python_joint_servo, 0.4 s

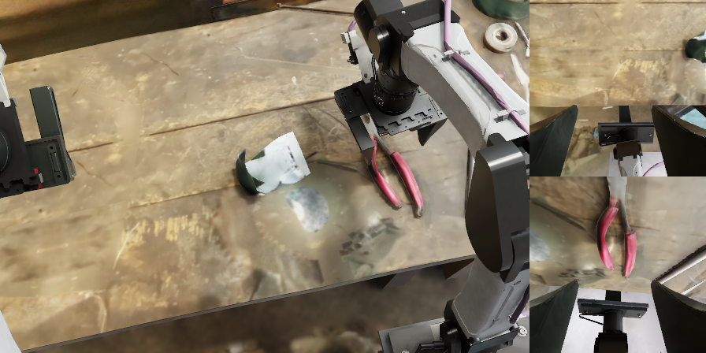R joints 7 106 85 -70 0 -2, 301 -194 93, -1 0 -100, 16 -99 -1, 87. L joints 11 85 111 -87 6 10, 273 274 307, 48 -1 -88, -1 -100 0, 87. Camera 3 10 856, 36 0 -93, -18 -98 -7
right.servo_j([0.115, 1.846, 1.475, -1.214, -0.007, -0.040])
right.gripper.move(0.087)
left.servo_j([0.196, 1.477, 1.929, -1.525, 0.103, 0.177])
left.gripper.move(0.087)

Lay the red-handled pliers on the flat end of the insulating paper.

right.servo_j([0.116, 1.861, 1.369, -1.094, -0.006, -0.039])
